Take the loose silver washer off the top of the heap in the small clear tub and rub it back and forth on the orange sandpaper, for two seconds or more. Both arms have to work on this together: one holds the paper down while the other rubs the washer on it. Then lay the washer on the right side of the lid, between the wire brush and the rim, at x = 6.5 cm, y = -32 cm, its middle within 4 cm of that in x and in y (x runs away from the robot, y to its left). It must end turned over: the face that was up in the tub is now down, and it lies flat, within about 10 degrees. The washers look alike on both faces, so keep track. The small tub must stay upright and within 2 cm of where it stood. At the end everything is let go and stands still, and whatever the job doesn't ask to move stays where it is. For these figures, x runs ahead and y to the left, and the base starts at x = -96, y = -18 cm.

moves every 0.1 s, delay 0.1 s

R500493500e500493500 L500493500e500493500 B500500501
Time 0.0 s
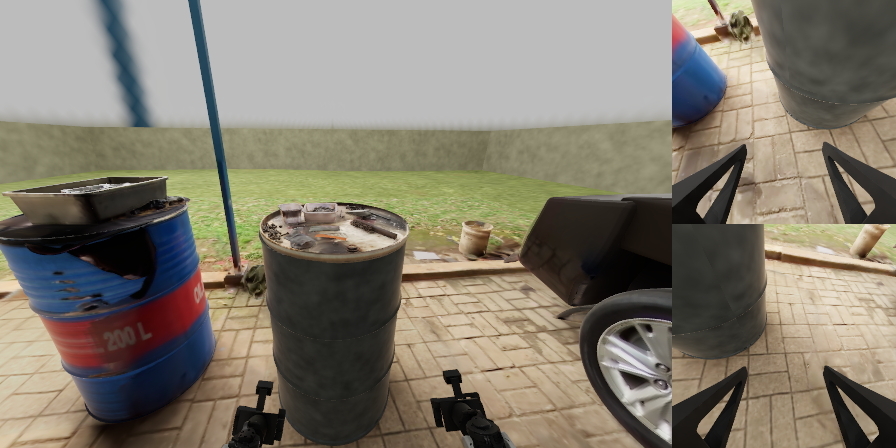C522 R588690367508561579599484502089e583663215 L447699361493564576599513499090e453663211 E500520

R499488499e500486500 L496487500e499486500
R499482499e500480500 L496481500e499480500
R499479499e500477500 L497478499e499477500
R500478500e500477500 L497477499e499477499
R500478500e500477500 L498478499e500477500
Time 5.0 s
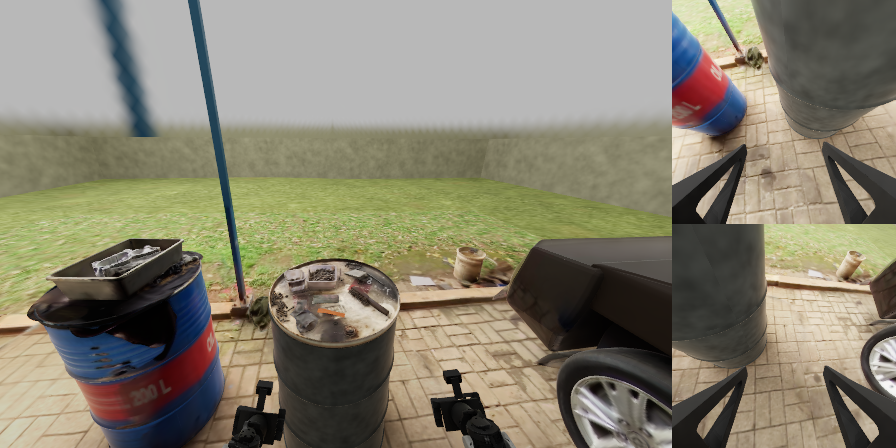C522 R588690367508560579599484502089e583663215 L447699362493564576599513499090e453663211 E500520

R500477500e500477500 L500477499e499477499
R501477500e500477500 L500478499e499477500
R501477500e500477500 L499478500e500477500
R500477500e500477500 L499478500e500477500
R500477500e500477500 L500477500e500477500
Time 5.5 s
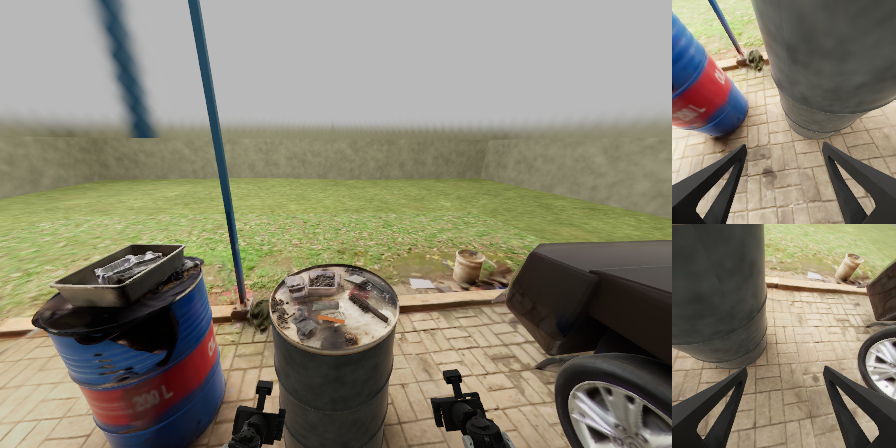C522 R588690367508560579599484502089e583663215 L447699362493564576599513499090e453663211 E500520

R500477500e500477500 L500477499e500477499
R500483500e500483500 L499483499e500483500
R500490500e500490500 L499491499e500490500
R500496500e500496500 L499497500e500496500
R500498500e500497500 Le500497500
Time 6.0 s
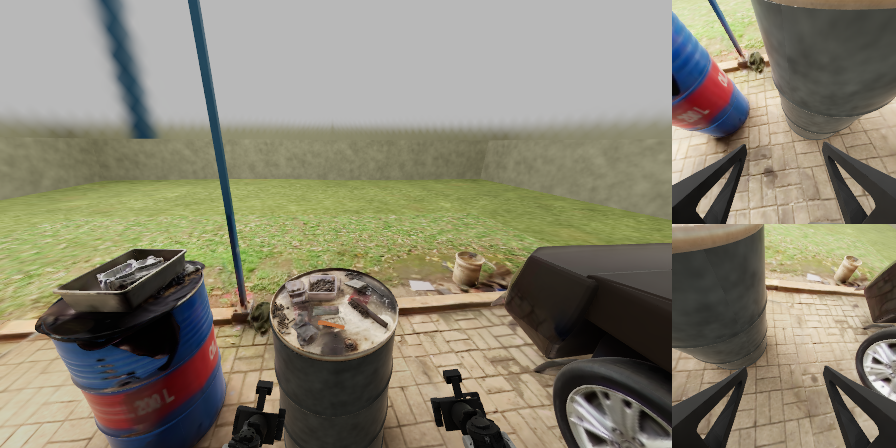C522 R588690367508560579599484502089e583663215 L447699362493564576599513499090e453663211 E500520

Re500498500 Le499498500
Re500498500 Le500498500
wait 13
E501650
E501650
E500607
E500532
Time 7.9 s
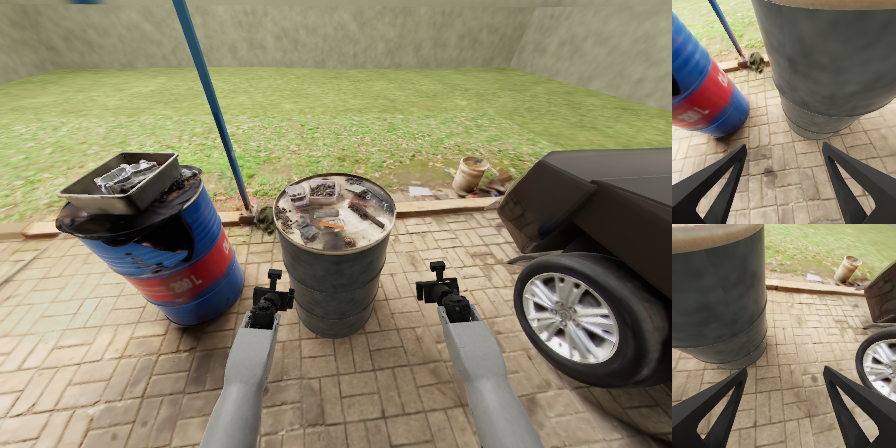C548 R589683361509560579599484501089e583656210 L447692357493564576599513498090e453656207 E500544

hold
hold
R499490499500497501500 L501490500498504501500
R498482499499494502500 L502482501496507503500
R497470500499490504500 L498468505493511506500
R500463500499488504500 L498459508492514507500
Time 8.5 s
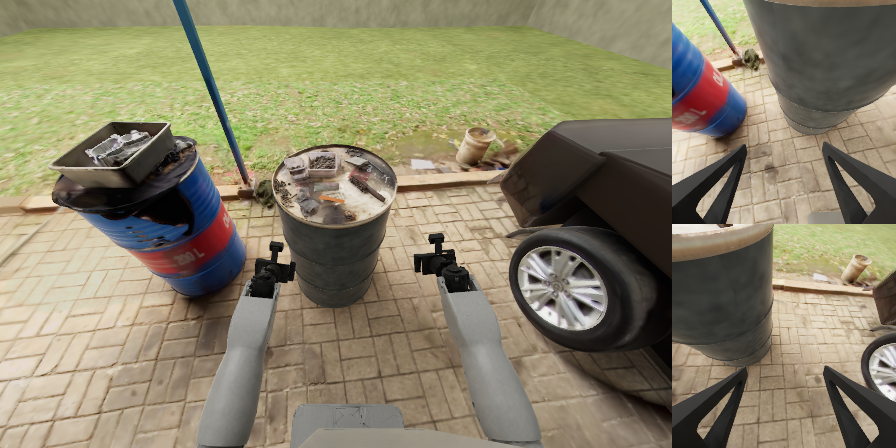C552 R586679360502562578599487508089e586654210 L448689355498569573599513491090e448654208 E500550

R500460500500487504500 L497455511493516508500
R499461500500487504500 L494457512495517509500
R501476500500492502500e523462501 L494473507494509507500e477461516
R500476500499492502460e524464503 L496474504491509507460e552482517
R498482499499494501460e515474502 L504482503493505503460e561492513
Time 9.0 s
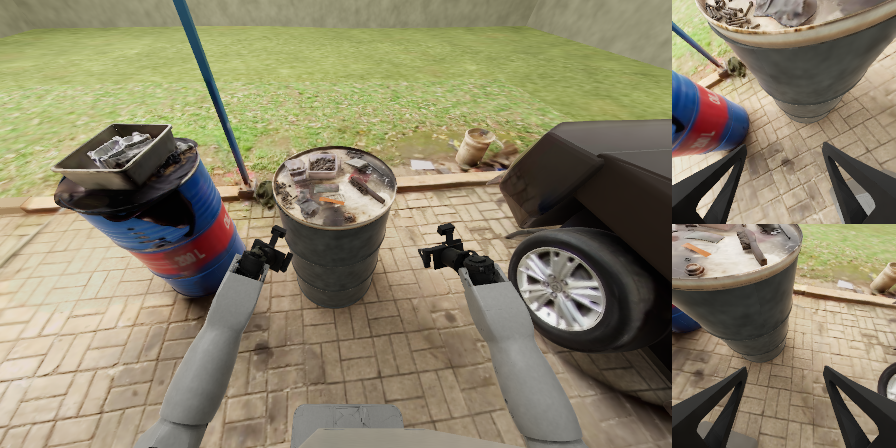C552 R585669360482563576596495527082e601652212 L447676359505575566591523466082e431651217 E500550

R496475500499492502460 L517480503490511502464e548496523
R493470500500489504466 L515473508489514504484e525496534
R492467499499486505482 L510465512489516506500e497490541
R495469499499486504495 L502460517490517508500e474483546
R495471499499487504500 L500460519491517509500e462478548
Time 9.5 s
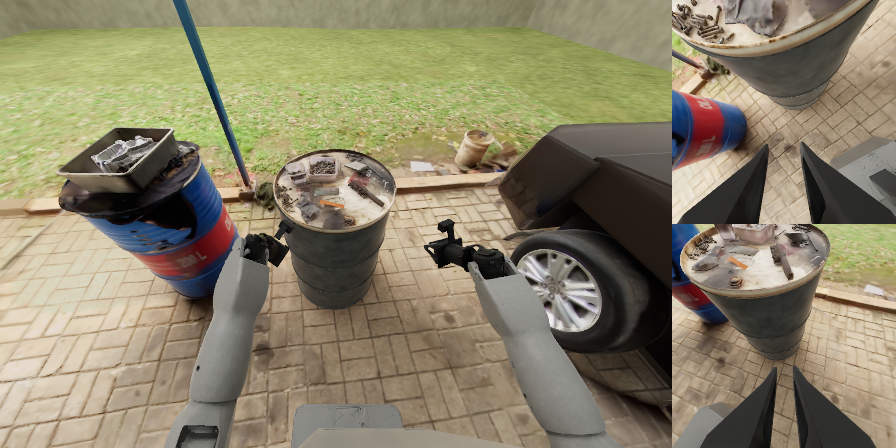C552 R580662358463563568589503545019e612647215 L453672359513586550581520445038e442652227 E500550

R492473498499487504500 L499465519492516509500
R489475497499486504500e533478515 L498469518493515508500
R488476497499486505500e532477516 L499473517492515508500e479475542
R493476498500487504500 L498473518492515508500e488475542
R493478500500488504500 L505475520492515507500
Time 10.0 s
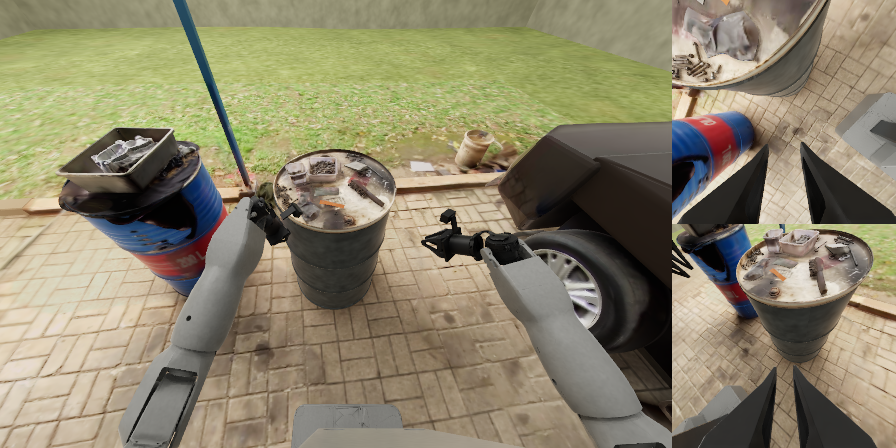C552 R573652356443561555576513564019e625640221 L455660364513594532560518422038e427642246 E500550

R488480499499487504500 L509477518491516506500
R485483497499486505500e519480519 L504478520492515507500
R487482498499487505500e518480519 L503478522492515507500
R493485498499489503500 L503481520494513506500e481460538
R493487500500492502500 L502484516494511505500e480461532
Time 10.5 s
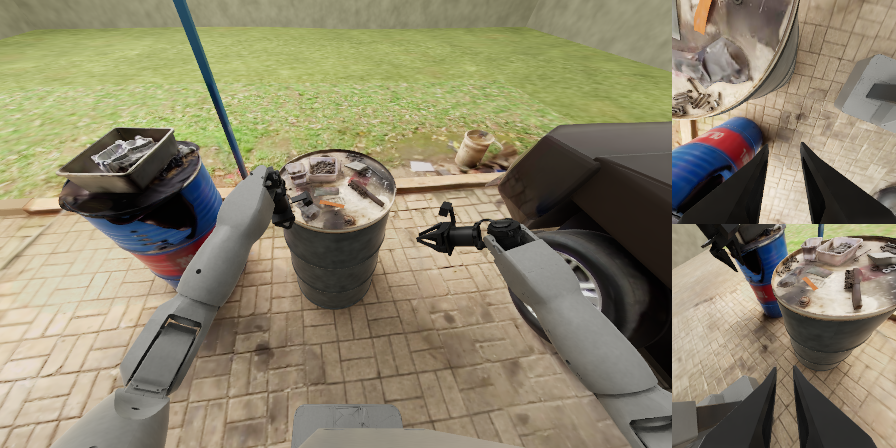C552 R566644353425556537555521581019e634632230 L460652373508599512532509406038e424628267 E500550

R493490500500493503500 L496485515496508505500e484465526
R492494498500494503500 L495486513498505503500
R497496500500497501500 L497489509499503502500
R497495500500497501500e508490505 L500494506498503502500e493481512
R496495499500496502500e508489507 L503497505497505502500e493479513
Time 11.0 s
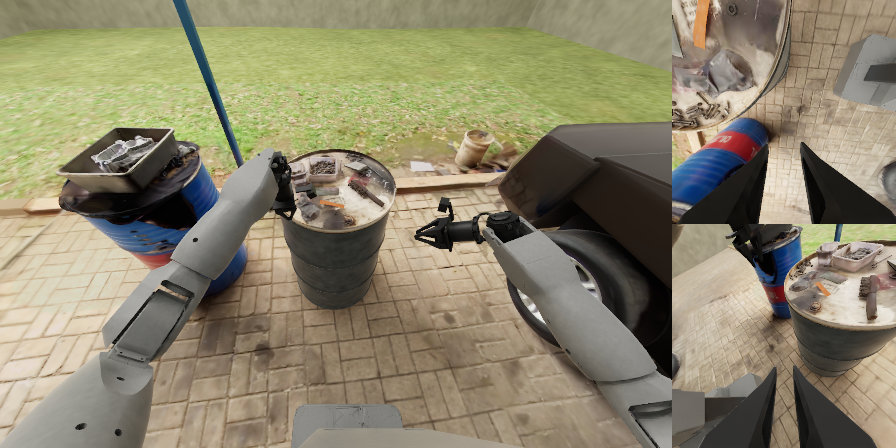C552 R563641353420553529546524585019e635629234 L461648378503600504520504402038e419616278 E500550

R498494500500496501500 L500493508497505502500
R498494500500496501500 L497488512499504502500
R498494501 L500491507e496484509
R499497501 L503496502e495489505
R501498501 L500498500
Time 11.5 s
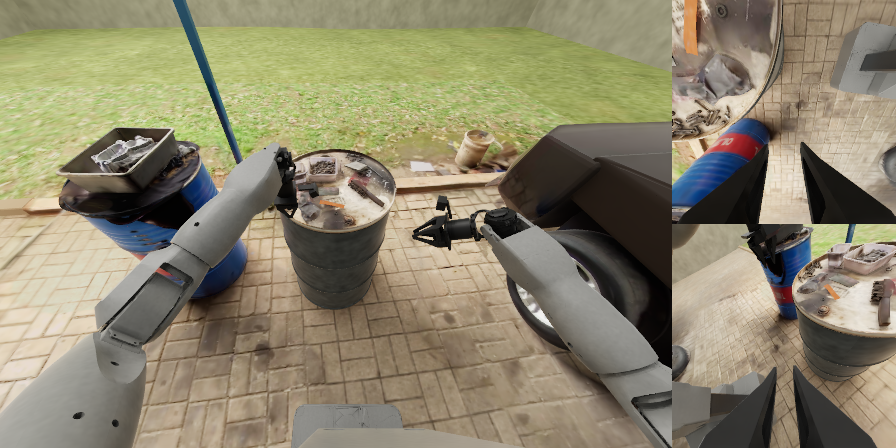C552 R561640352418551524541525588019e637627237 L462648380501600500513499401038e417610283 E500550

L496497502
R500498500 L497498501
R500498500 L498498500
R500498500
hold
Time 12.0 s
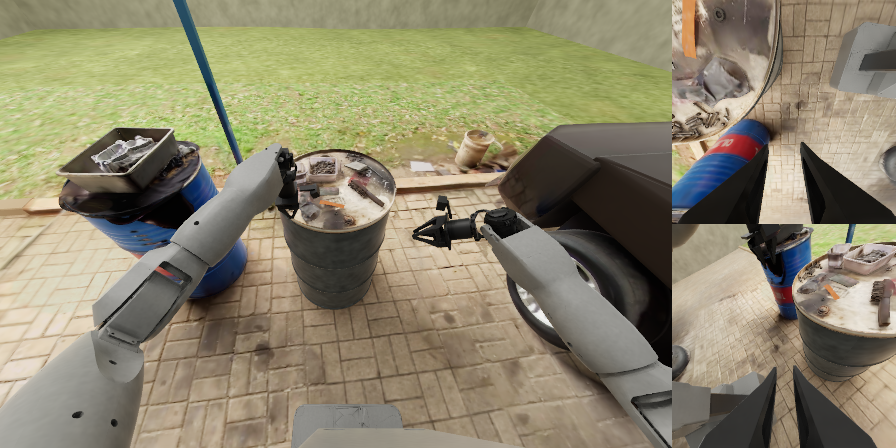C552 R561640352417551524541525588019e637627237 L462647379501600500513499401038e417609283 E500550

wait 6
B505501500
B510502500
B515504500
B518505500
B519506500
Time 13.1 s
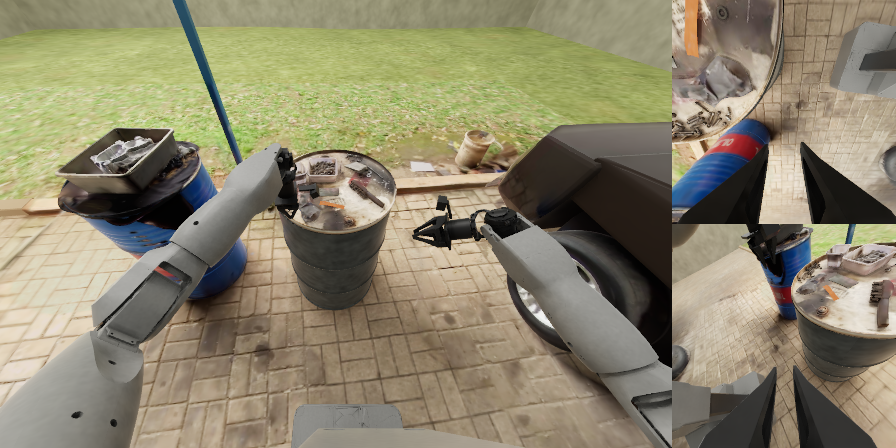C552 R561640352417551524541525588019e637627237 L462647379501600500513500401038e417609283 E500550

B520506500
B520506500
B520506500
B520506500
B519506500
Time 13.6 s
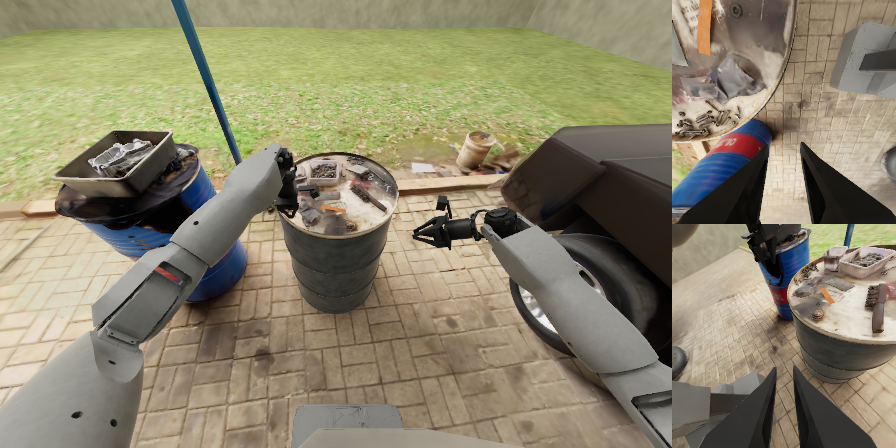C552 R561640352417551524541525588019e637627237 L462647379501600500513500401038e417609283 E500550

B519506500
B519506500
B519506500
B520506500
B520506500
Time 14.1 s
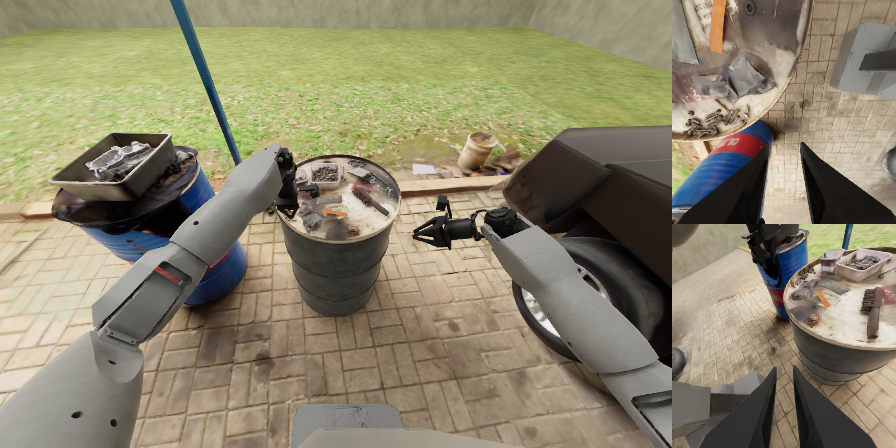C552 R561640352417551524541525588019e637627237 L462647379501600500513500401038e417609283 E500550

B520506500
B520506500
B520506500
B519506500
B519506500
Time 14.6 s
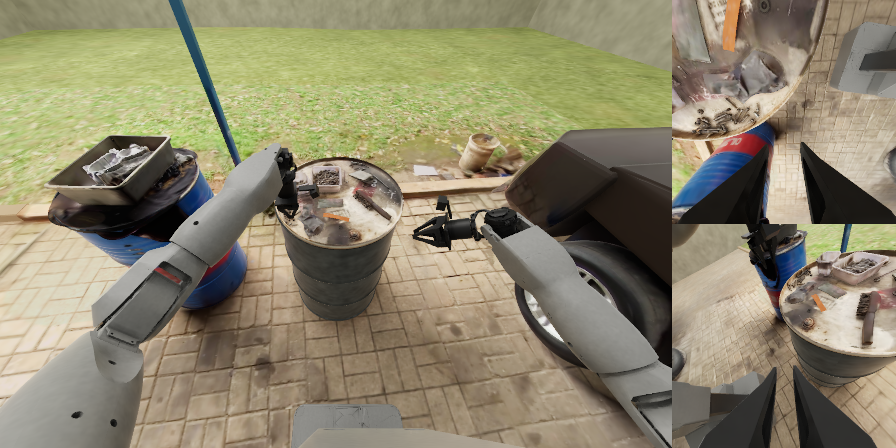C552 R561640352417551524541525588019e637627237 L462647379501600500513500401038e417609283 E500550

B519506500
B519506500
B520506500
B520506500
B520506500
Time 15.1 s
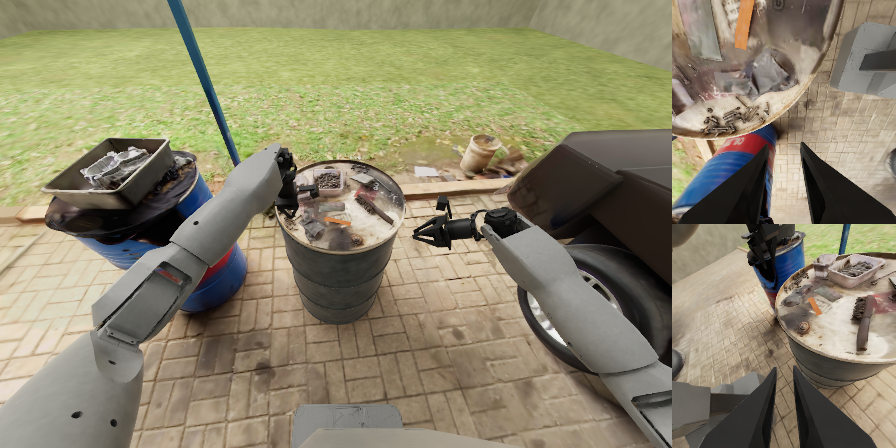C552 R561640352417551524541525588019e637627237 L462647379501600500513500401038e417609283 E500550

B520506500
B520506500
B520506500
B519506500
B519506500
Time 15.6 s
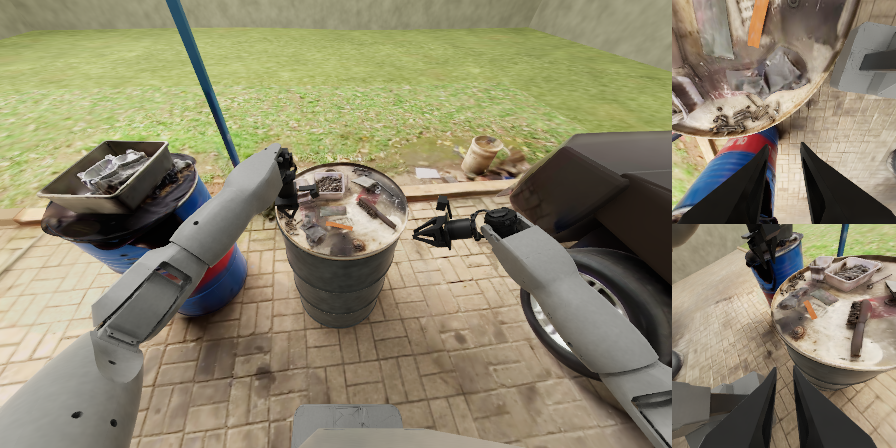C552 R561640352417551524541525588019e637627237 L462647379501600500513500401038e417609283 E500550

B519506500
B519506500
B520506500
B520506500
B520506500
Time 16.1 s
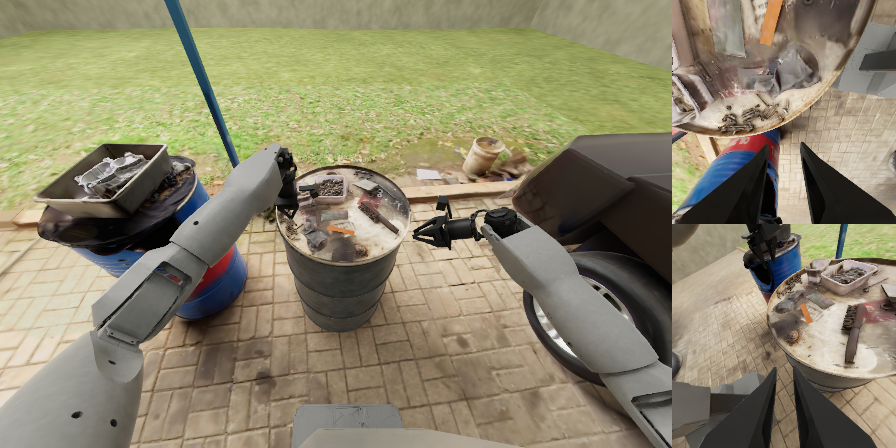C552 R561640352417551524541525588019e637627237 L462647379501600500513500401038e417609283 E500550

B520506500
B520506500
B520506500
B519506500
B519506500
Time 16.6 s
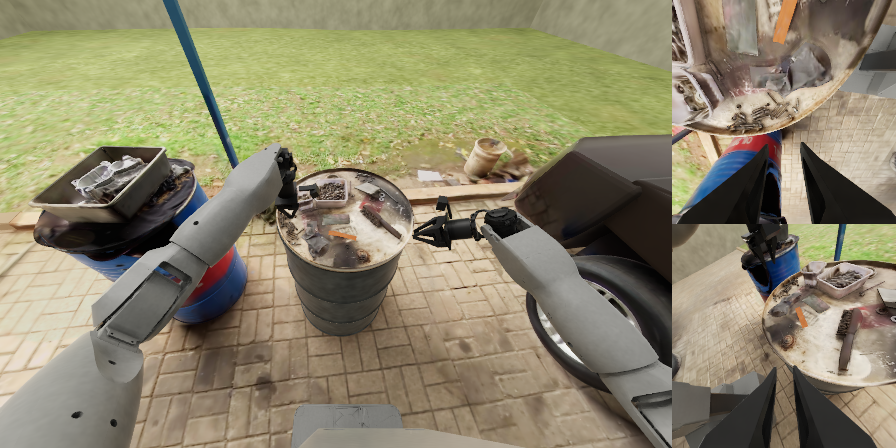C552 R561640352417551524541525588019e637627237 L462647379501600500513500401038e417609283 E500550

B519506500
B519506500
B520506500
B520506500
B520506500
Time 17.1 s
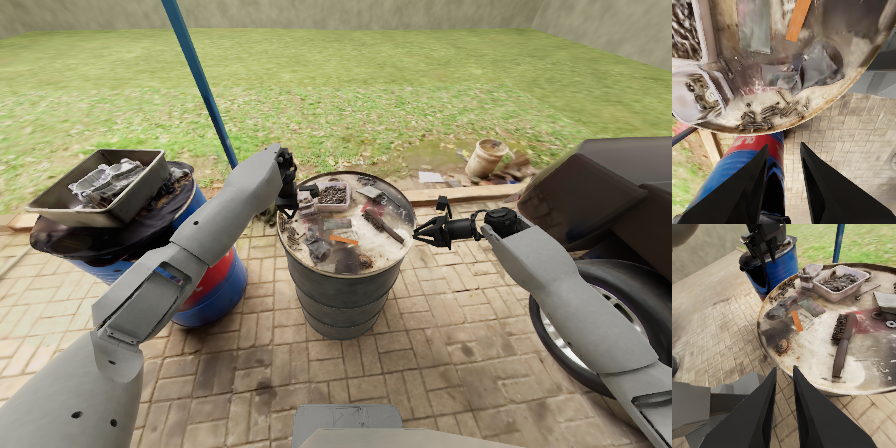C552 R561640352417551524541525588019e637627237 L462647379501600500513500401038e417609283 E500550

B520506500
B520506500
B520506500
B519506500
B519506500
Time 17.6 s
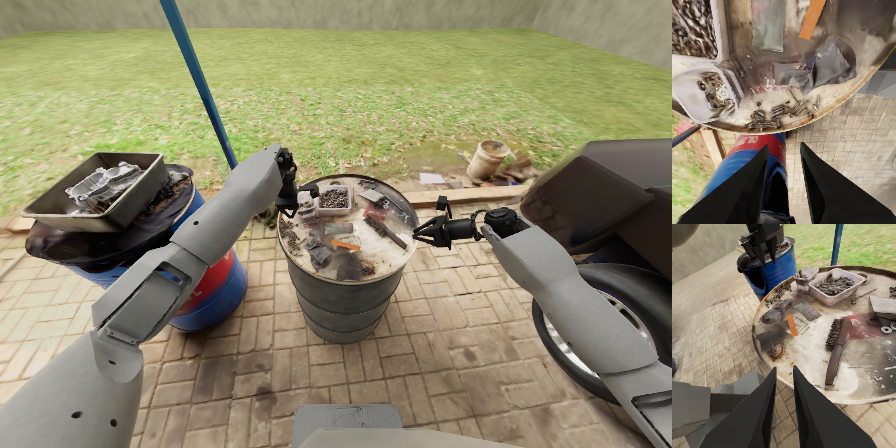C552 R561640352417551524541525588019e637627237 L462647379501600500513500401038e417609283 E500550

B519506500
B519506500
B520506500
B520506500
B520506500
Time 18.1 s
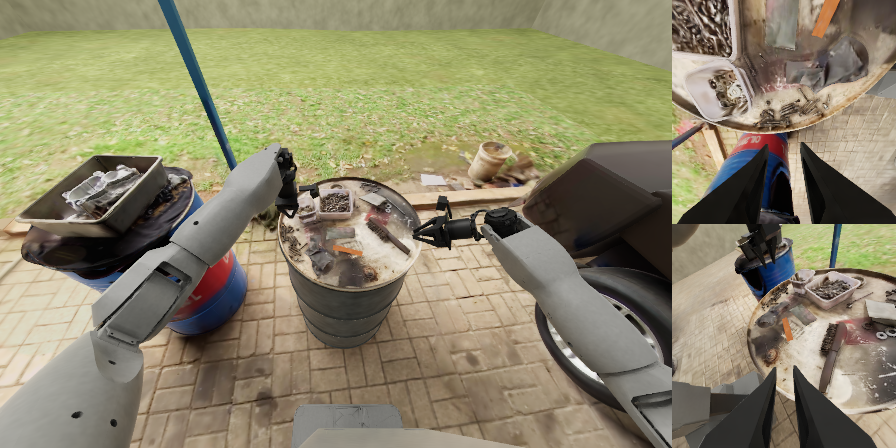C552 R561640352417551524541525588019e637627237 L462647379501600500513500401038e417609283 E500550

B520506500
B520506500
B520506500
B519506500
B519506500
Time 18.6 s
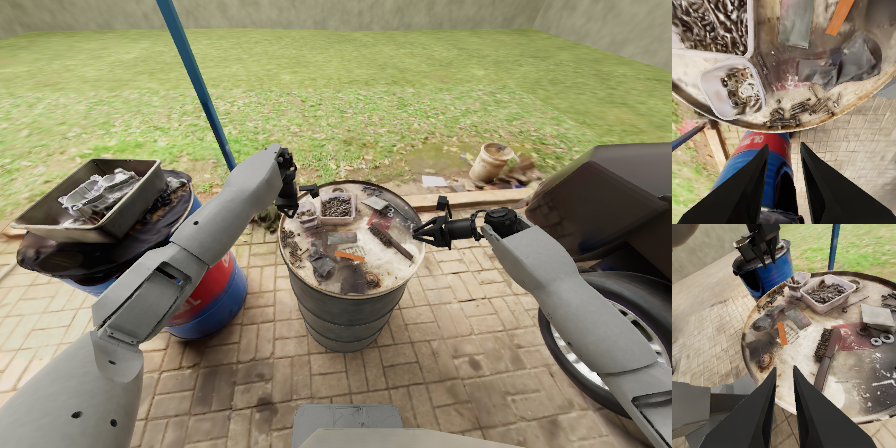C552 R561640352417551524541525588019e637627237 L462647379501600500513500401038e417609283 E500550

B519505500
B519505500
B520506500
B520506500
B520506500
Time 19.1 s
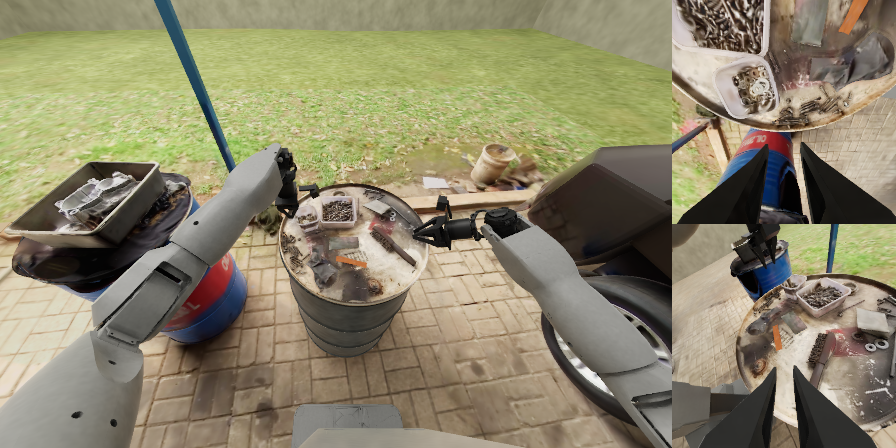C552 R561640352417551524541525588019e637627237 L462647379501600500513500401038e417609283 E500550

B520506500
B520506500
B520506500
B519506500
B519506500
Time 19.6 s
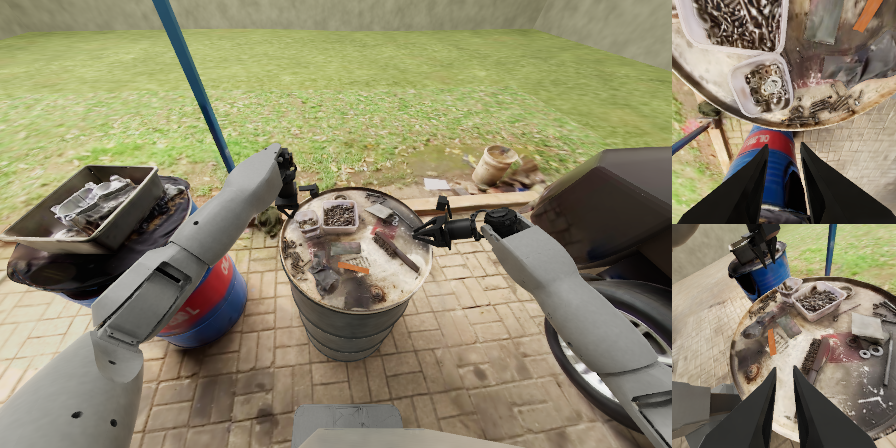C552 R561640352417551524541525588019e637627237 L462647379501600500513500401038e417609283 E500550

B519506500
B519506500
B520506501
B520506500
B520506500
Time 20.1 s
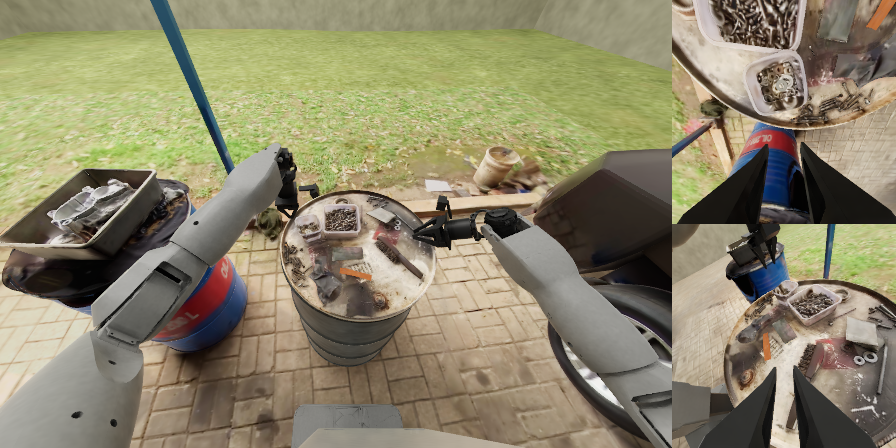C552 R561640352417551524541525588019e637627236 L462647379501600500513500401038e417609283 E500550

B515505500
B510503500
B505502500
hold
hold
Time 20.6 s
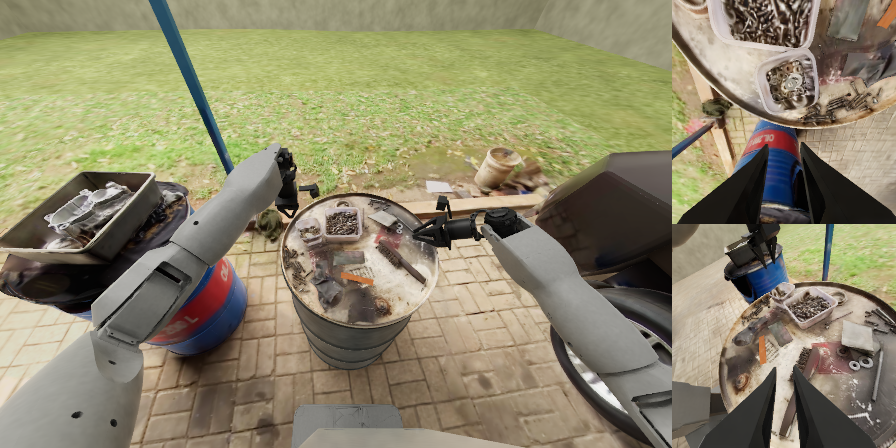C552 R561640352417551524541525588019e637627237 L462647379501600500513500401038e417609283 E500550

hold
L509506499500498500500
L518514497
L525523496500497500500
L529529494499497500500e508502502
L522525494e503497503
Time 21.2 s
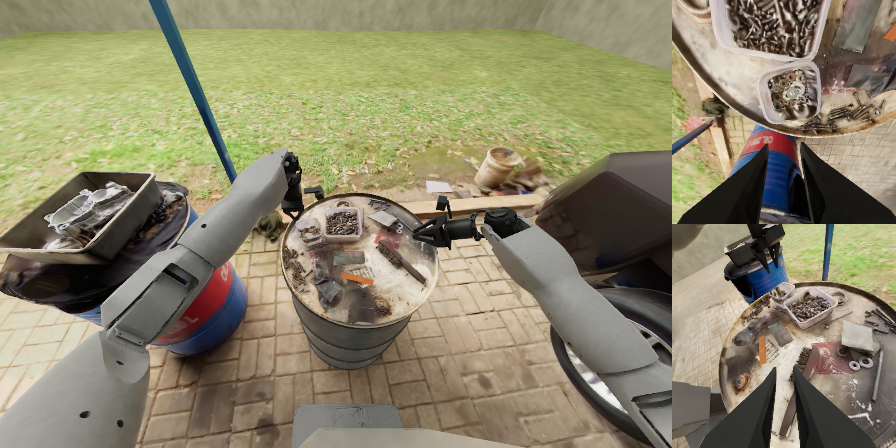C552 R561640352417551524541525588019e637627237 L467653379500600501518501402038e419611283 E500550

L511516497499499500500
L503508505502497500500
L505512502
L508513498
L509513497e502498501
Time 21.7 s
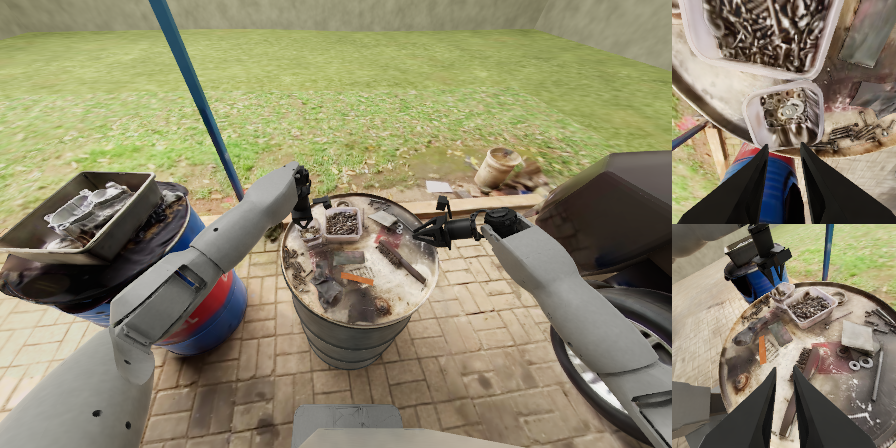C552 R561640352417551524541525588019e637627237 L472662379500600501521501402038e421612283 E500550

L506509497e499495502
L502505499
L498501503
L499503502
L501506500
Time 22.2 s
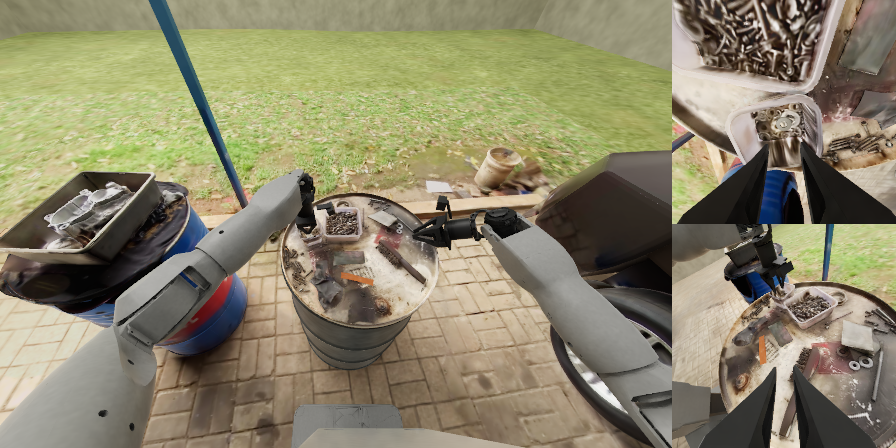C552 R561640352417551524541525588019e637627237 L474667377500600500520500402038e422613283 E500550

L502505500
L502504499
L503501499e499495502
L503499499e498495502
L501498500
